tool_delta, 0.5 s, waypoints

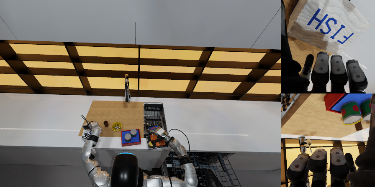R 107 796 356, -62 78 9, 45 44 -78, 75, tips -15 -49 142, -16 -144 143, 3 -82 91, 19 -84 92, 32 -91 84. L -372 876 437, 14 99 -8, -82 16 55, 77, tips -12 55 140, -13 152 139, 6 89 85, 19 95 85, 32 100 78. Camera 963, 2 71 71, 100 -3 0

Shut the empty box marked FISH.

R500500500500500500503t500500500i500500500l500500500 L508504530502501494503t500500500i500500500r500500500
